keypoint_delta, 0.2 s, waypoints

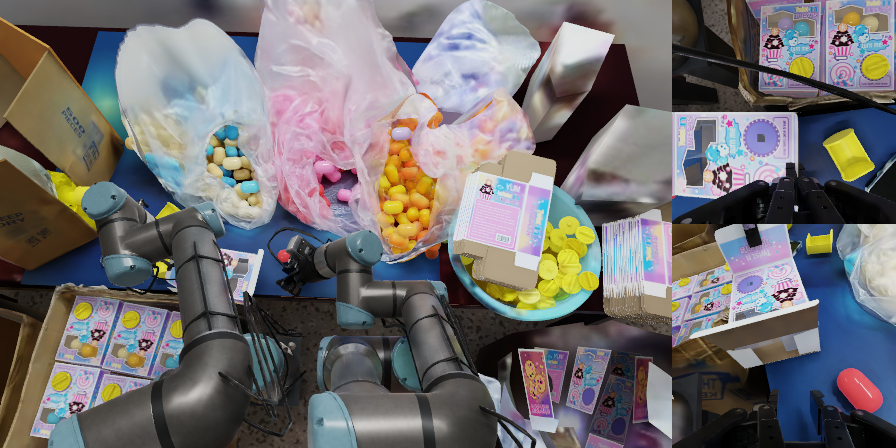R -128 1149 324, -62 79 2, 32 23 92, 34. L -386 1097 356, 15 99 -4, -97 15 18, 2. Camera 1209, 0 93 38, 100 0 0

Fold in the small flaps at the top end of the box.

R515484508482480493494499492 L504500499504499500496501501
